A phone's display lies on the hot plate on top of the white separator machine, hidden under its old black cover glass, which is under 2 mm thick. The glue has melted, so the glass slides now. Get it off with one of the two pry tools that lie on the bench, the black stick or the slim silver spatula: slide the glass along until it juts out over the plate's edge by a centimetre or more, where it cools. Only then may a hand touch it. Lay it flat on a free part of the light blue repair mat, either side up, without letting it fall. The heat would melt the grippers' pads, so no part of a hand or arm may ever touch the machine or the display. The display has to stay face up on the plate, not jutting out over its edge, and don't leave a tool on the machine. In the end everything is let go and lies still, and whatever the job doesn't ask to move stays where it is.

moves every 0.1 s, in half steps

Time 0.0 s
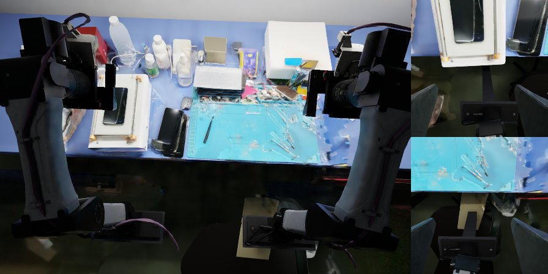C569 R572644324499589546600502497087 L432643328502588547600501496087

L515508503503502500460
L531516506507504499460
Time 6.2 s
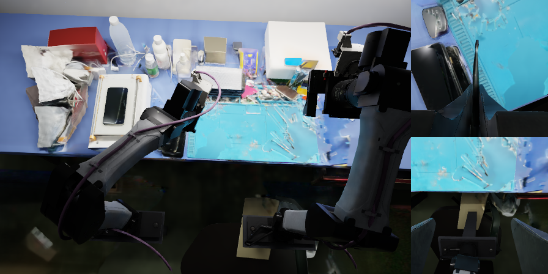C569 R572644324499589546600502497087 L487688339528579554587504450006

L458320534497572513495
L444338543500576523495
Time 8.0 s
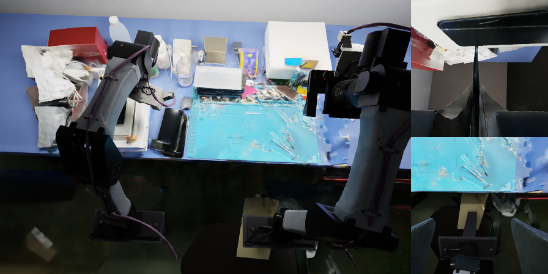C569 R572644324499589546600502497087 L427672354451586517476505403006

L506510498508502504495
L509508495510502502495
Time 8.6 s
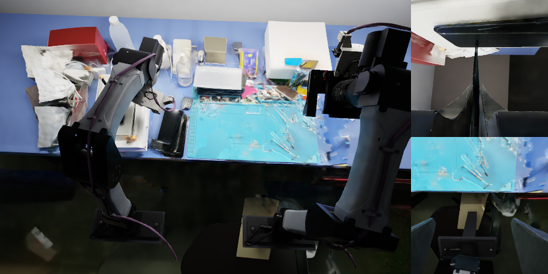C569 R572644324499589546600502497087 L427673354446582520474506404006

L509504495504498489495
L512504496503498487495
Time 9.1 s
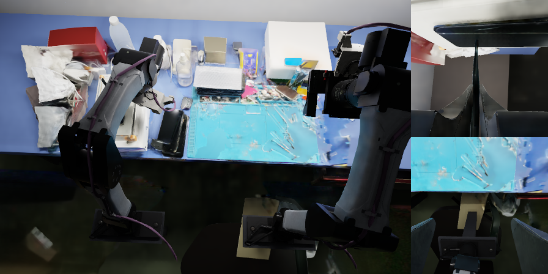C569 R572644324499589546600502497087 L427673354445581520474506404006

L512504490503500487495
L511504486503500487495
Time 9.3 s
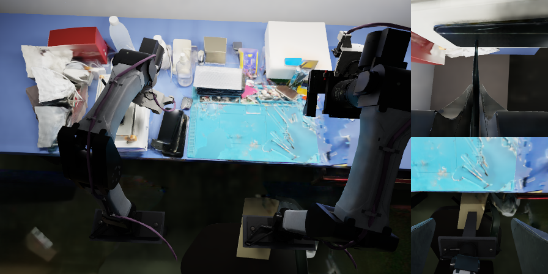C569 R572644324499589546600502497087 L427673354445581521474507404006

L512504483503500487495
L512504477501500489495
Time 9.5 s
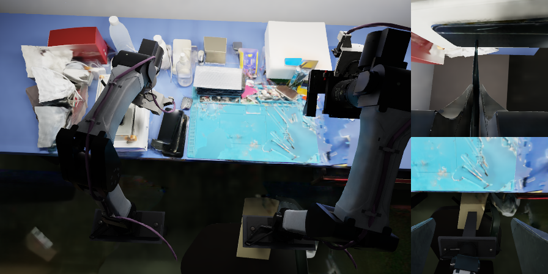C569 R572644324499589546600502497087 L427673353446581521474507404006

L513502474501498489495
L513502469501498489495
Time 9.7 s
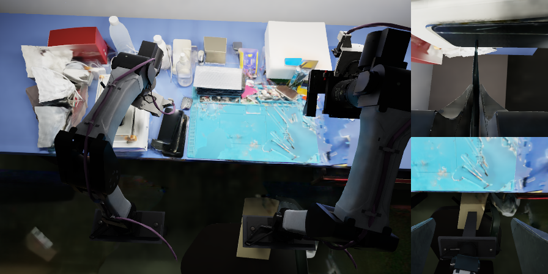C569 R572644324499589546600502497087 L427673351446581521474507404006

L513502462501500489495
L513500456501500489495
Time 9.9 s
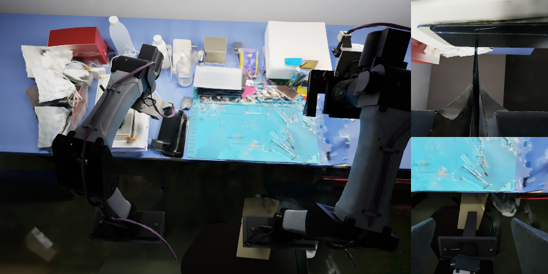C569 R572644324499589546600502497087 L427673348445581520474507404006

L515500455501500489495
L515498455503500487495
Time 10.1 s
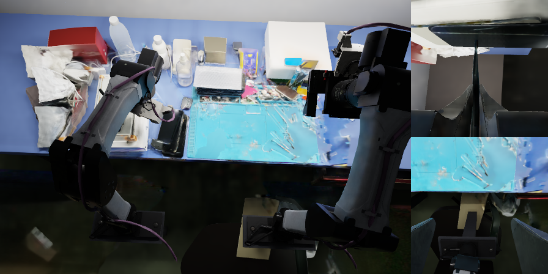C569 R572644324499589546600502497087 L427673345446581520474507404006

L513498453503500487495
L514498460503500487495
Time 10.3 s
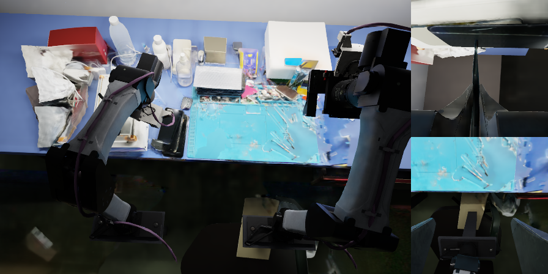C569 R572644324499589546600502497087 L427673342446582520474507404006

L513496469502500490495
L512496480502500490495
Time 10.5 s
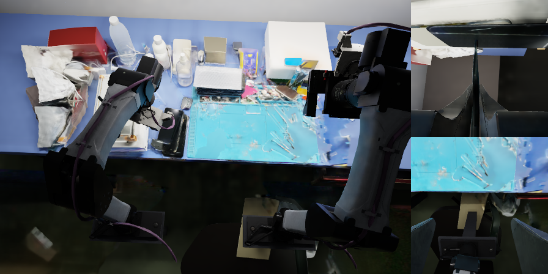C569 R572644324499589546600502497087 L427673340446582520474507404006

L511496488502500490495
L511496491502500490495
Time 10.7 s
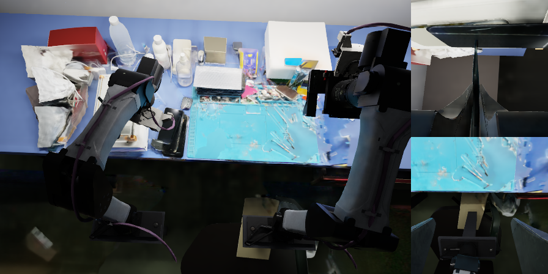C569 R572644324499589546600502497087 L427673340446582520474507404006

L511496491502500490495
L511496491502500490495
L511496494502500490495
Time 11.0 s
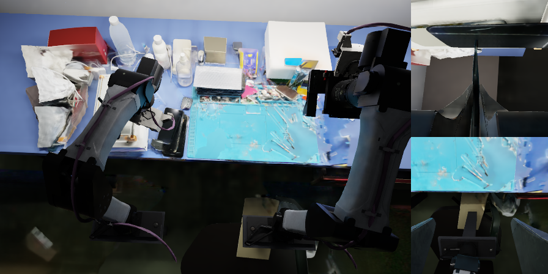C569 R572644324499589546600502497087 L427673339447582520474507404006

L510496497504500492495
L509496498503500495495
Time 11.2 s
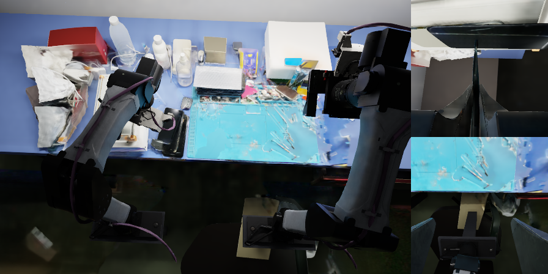C569 R572644324499589546600502497087 L428673339448583520475508404006

L506496501
L503498500
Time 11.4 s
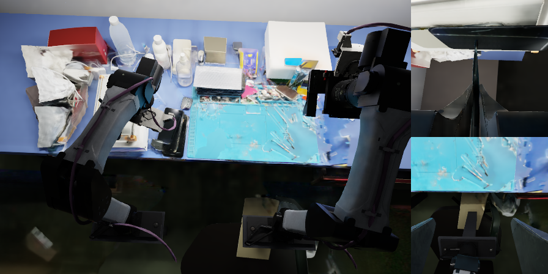C569 R572644324499589546600502497087 L428673338450584520475508404006

hold
hold
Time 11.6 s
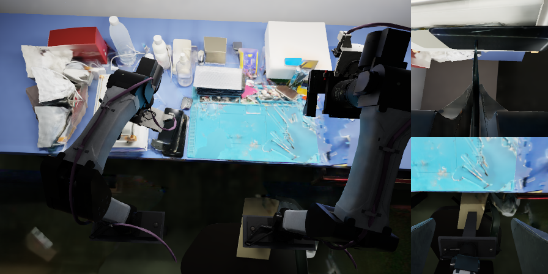C569 R572644324499589546600502497087 L428673338450584521475509404006

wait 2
L492484509
L487472516
L482450525
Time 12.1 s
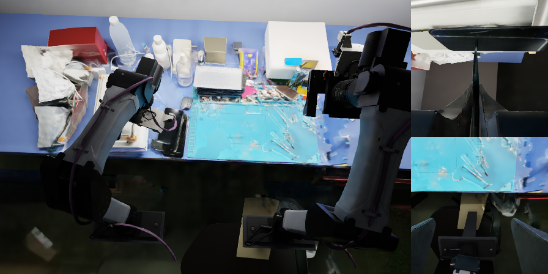C569 R572644324499589546600502497087 L429672338452585519475508404006

L479428535
L496410524519496495495
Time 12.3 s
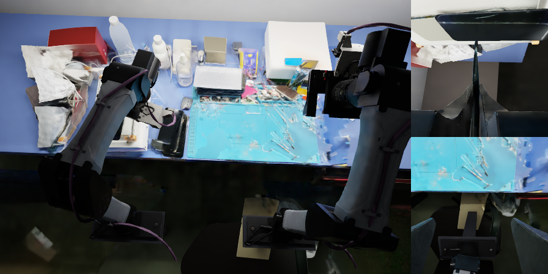C569 R572644324499589546600502497087 L429667339453586520475509404006

L518402509532492489495
L555428504532478466495
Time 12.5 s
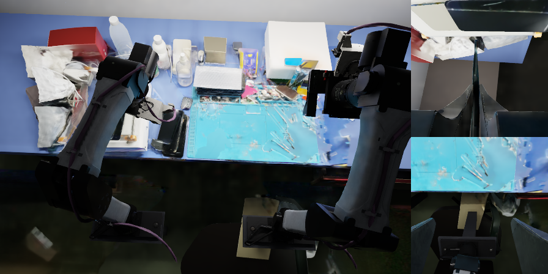C569 R572644324499589546600502497087 L431663339457587523477514404006

L585448503528462446495
L606470510523450430495
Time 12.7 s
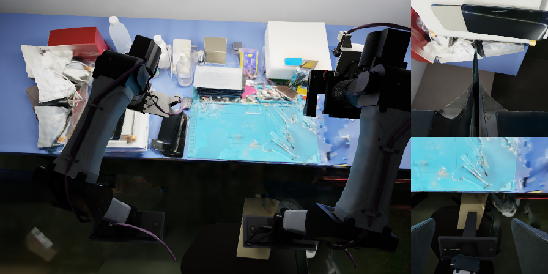C569 R572644324499589546600502497087 L438658338468591526487523404006

L617494514514446422495
L623506511509444418495
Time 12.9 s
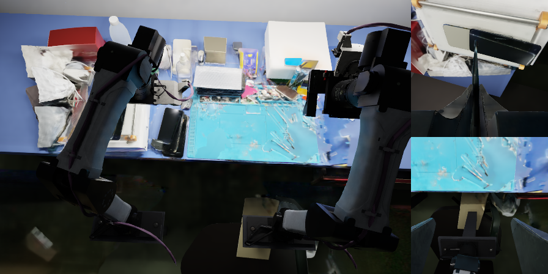C569 R572644324499589546600502497087 L447658339484595526505527404006

L624504507507444417495
L626498506506444415495
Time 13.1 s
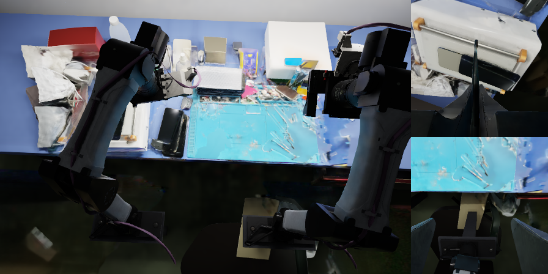C569 R572644324499589546600502497087 L454659339496597525518526405006

L628496509508444414495
L627502505507444417495
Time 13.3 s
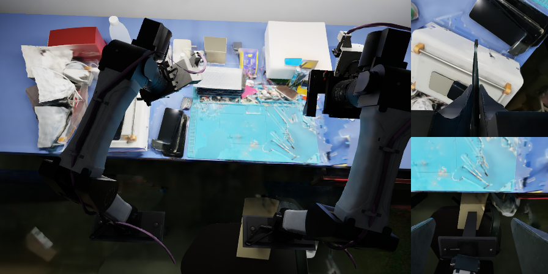C569 R572644324499589546600502497087 L467660342519593532540522411006

L623510493506442418495
L615530486510438427495
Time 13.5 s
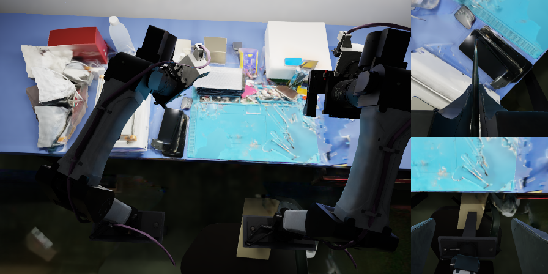C569 R572644324499589546600502497087 L479663343535585540555516418006

L607550486511432434495
L587580486511428450495
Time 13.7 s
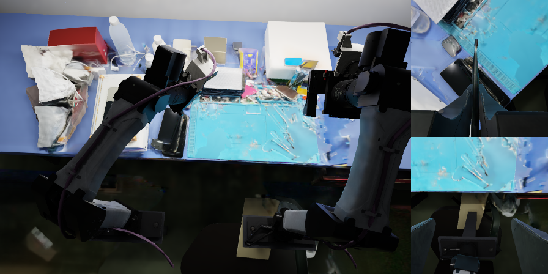C569 R572644324499589546600502497087 L491667341546574549566509426006

L565600494513422462495
L542612504515416475495
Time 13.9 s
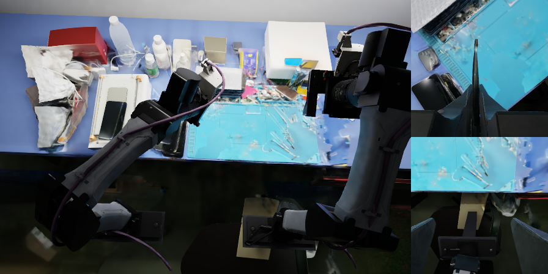C569 R572644324499589546600502497087 L498674340548568556574503433006

L529612513518414481495
L508604522518424488495
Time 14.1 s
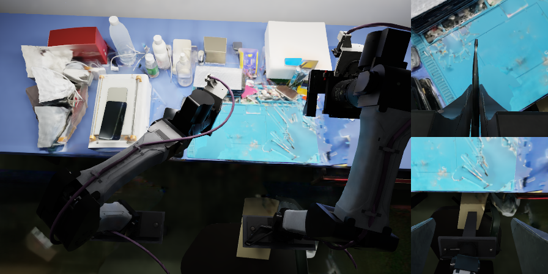C569 R572644324499589546600502497087 L506686338543560568585498448006

L490608526513434494495
L472602525507450502495
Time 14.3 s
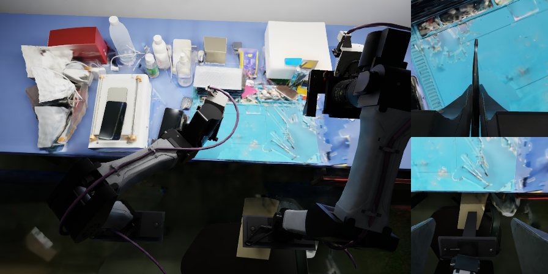C569 R572644324499589546600502497087 L507695338536558573591497458006

L469588525507464505495
L470566524507476505495
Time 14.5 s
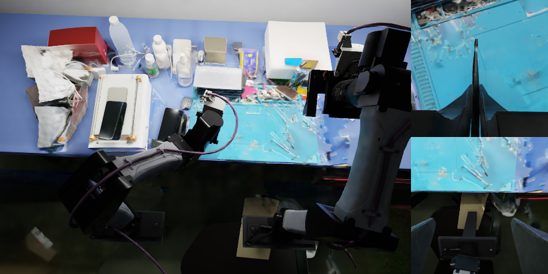C569 R572644324499589546600502497087 L507702339532557576593496464006

L474554519506482508495
L478546518506486508495
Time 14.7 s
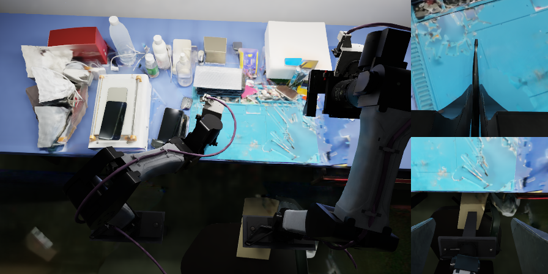C569 R572644324499589546600502497087 L506707339531557576594496465006

L481544518506486508495
L481544515505486509495
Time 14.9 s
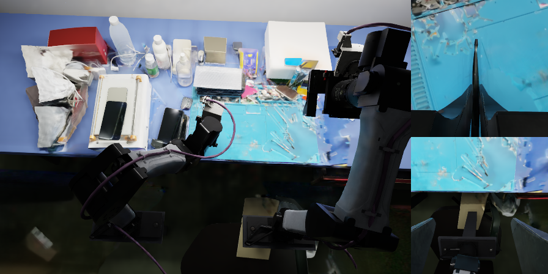C569 R572644324499589546600502497087 L506710339530557577594496466006

L480544514505488509495
L481528515505488506495
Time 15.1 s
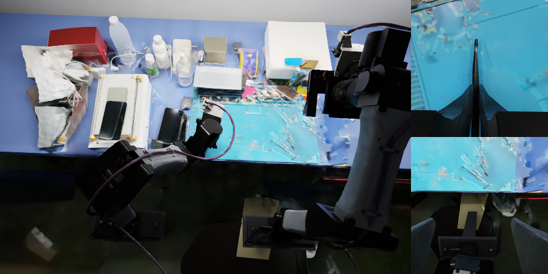C569 R572644324499589546600502497087 L506714339530557576594497466006

L480514516505488506495
L483504517505488506495
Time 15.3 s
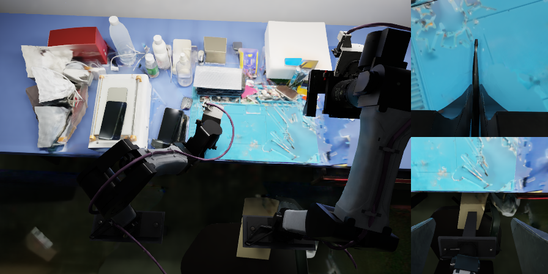C569 R572644324499589546600502497087 L506715339530558576594497466006

L484500518507488505495
L484500518507488505495
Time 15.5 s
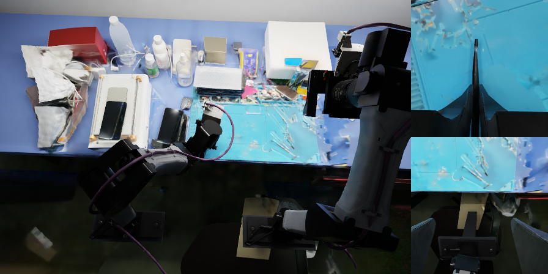C569 R572644324499589546600502497087 L506715339529557576594497466006

L484500518508488507495
L484500515505490506495
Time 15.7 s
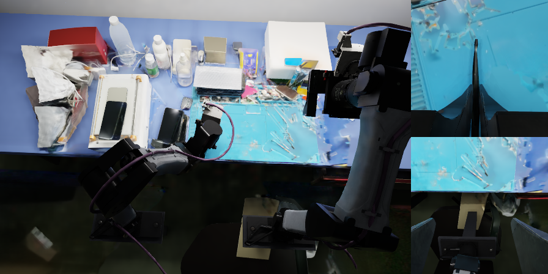C569 R572644324499589546600502497087 L505715340527557578595498468006

L489498514504492505495
L493498511
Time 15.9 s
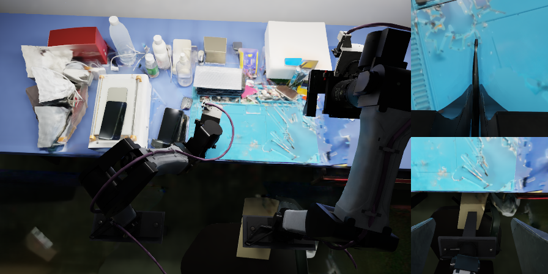C569 R572644324499589546600502497087 L504715340525556579595499470006

L498498507
L501498504
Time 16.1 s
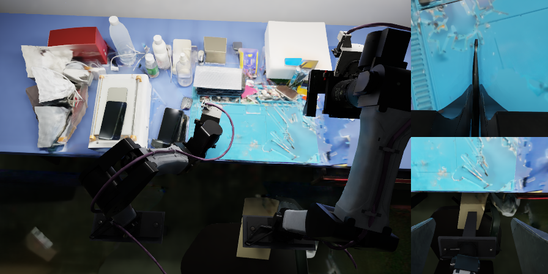C569 R572644324499589546600502497087 L504715341524556579596500471006

L503498503
L504498502
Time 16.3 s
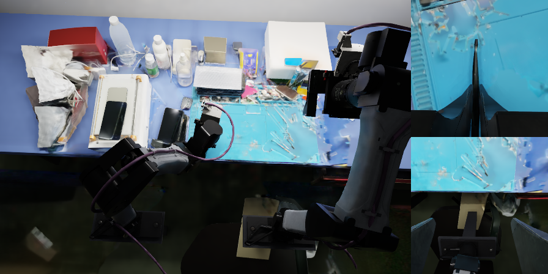C569 R572644324499589546600502497087 L504715341524556579596500471006

L504498502
hold
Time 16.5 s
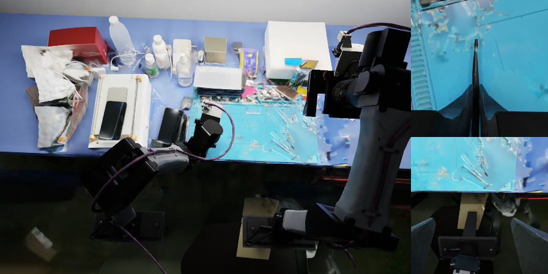C569 R572644324499589546600502497087 L504715341524556579596500471006

hold
hold
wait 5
